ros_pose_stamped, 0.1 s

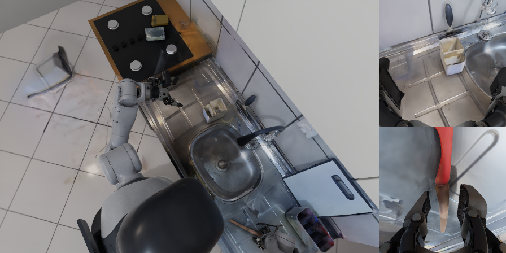R 355 -310 17, -4 4 -100, -81 -59 1, 39. L 359 446 273, 89 -38 -26, -39 -92 0, 121. Camera 153 25 1203, 16 26 -95, 86 -51 0
right_pose: {position: {x: 0.3554, y: -0.3103, z: 0.0168}, orientation: {x: -0.891, y: 0.454, z: 0.025, w: 0.009}}
right_gripper: {position: 0.0392}
left_pose: {position: {x: 0.3590, y: 0.4458, z: 0.2727}, orientation: {x: 0.778, y: -0.160, z: 0.595, w: 0.120}}
left_gripper: {position: 0.1206}

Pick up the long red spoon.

right_pose: {position: {x: 0.3558, y: -0.3108, z: 0.0159}, orientation: {x: -0.890, y: 0.454, z: 0.024, w: 0.009}}
right_gripper: {position: 0.0000}
